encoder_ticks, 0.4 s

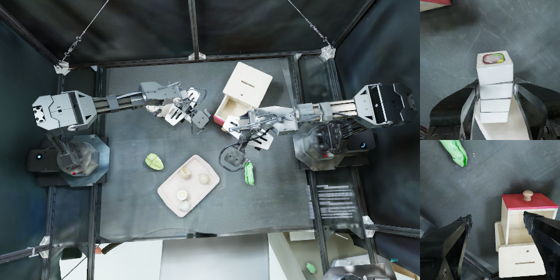R joints 0 -7 15 0 81 -56, 6 -151 196, 1 -1 -100, 54 84 0, 62. L joints 19 19 6 0 59 62, 150 50 78, 3 -10 -99, -73 68 -9, 37. Camera -197 -21 1030, 24 -1 -97, -7 -100 0
2043,1966,2222,2044,2970,1406,62,2269,2263,2112,2045,2722,2750,37

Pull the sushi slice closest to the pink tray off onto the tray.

2043,1966,2222,2044,2970,1406,62,2172,2093,2298,2015,2291,2530,20
